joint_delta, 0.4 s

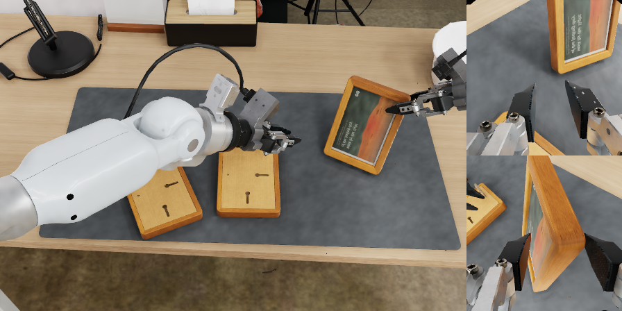R joints 27 55 -68 29 71 -28 -66, 743 -276 138, 37 67 -65, 71 -65 -27, 51. L joints -25 -65 74 -66 -96 20 13, 704 -80 88, 44 -69 -57, -76 -62 17, 30. Camera 78 17 841, 61 2 -79, 3 -100 0

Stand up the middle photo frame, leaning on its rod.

R542438490546481485468501 L502527500454498482447499
